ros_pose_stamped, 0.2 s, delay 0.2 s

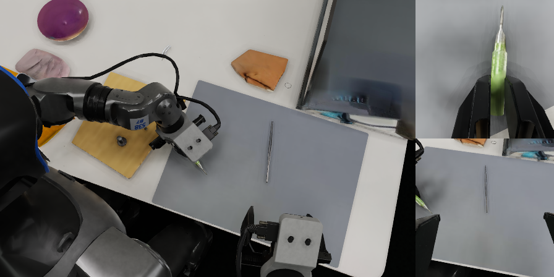R 162 -273 197, 75 31 -59, 37 -93 -2, 82. L 218 -72 15, -13 -39 -91, -95 31 0, 10. Camera 70 -200 749, 25 14 -96, 50 -87 0
right_pose: {position: {x: 0.1625, y: -0.2729, z: 0.1971}, orientation: {x: -0.876, y: -0.165, z: -0.444, w: 0.094}}
right_gripper: {position: 0.0818}
left_pose: {position: {x: 0.2177, y: -0.0721, z: 0.0146}, orientation: {x: 0.576, y: -0.790, z: 0.122, w: 0.168}}
left_gripper: {position: 0.0095}

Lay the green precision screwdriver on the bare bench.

left_pose: {position: {x: 0.2144, y: -0.0718, z: 0.0235}, orientation: {x: 0.576, y: -0.790, z: 0.119, w: 0.171}}
left_gripper: {position: 0.0000}
